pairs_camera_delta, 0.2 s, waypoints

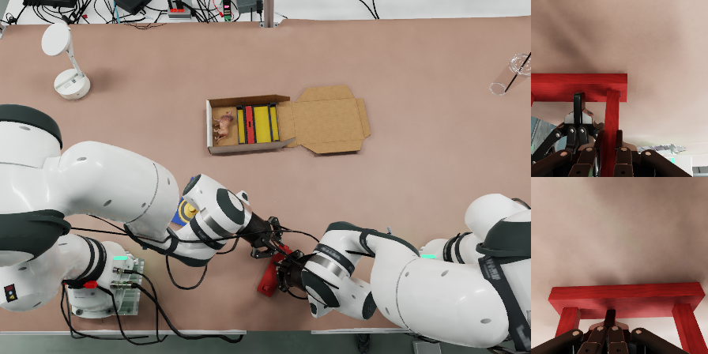R 35 271 972, -55 -1 84, -48 82 -31, 0. L 49 215 937, 66 56 50, 46 -83 31, 16. Camera 1037, -1 -34 -94

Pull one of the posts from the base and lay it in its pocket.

R: position x=+4 y=+3 z=+11 rotation rx=+0.6 ry=+0.5 rz=-0.4 | L: position x=+1 y=-2 z=-9 rotation rx=-0.1 ry=+1.0 rz=+0.5 grip=-16
